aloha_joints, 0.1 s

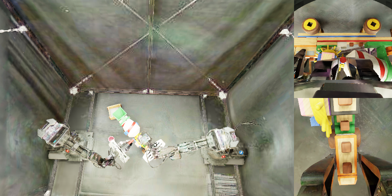R joints 10 13 8 -18 59 63, -29 -23 110, 23 21 -95, 71 -70 2, 31. L joints -31 -1 46 76 60 52, 7 107 136, 63 -60 -50, 69 72 1, 13. Camera -219 11 1244, 44 0 -90, 3 -100 2
[-0.533, -0.021, 0.810, 1.322, 1.043, 0.916, 0.24, 0.180, 0.220, 0.146, -0.315, 1.037, 1.101, 0.59]

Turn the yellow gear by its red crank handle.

[-0.557, -0.058, 0.741, 1.263, 1.073, 1.020, 0.00, 0.184, 0.223, 0.145, -0.312, 1.040, 1.102, 0.00]
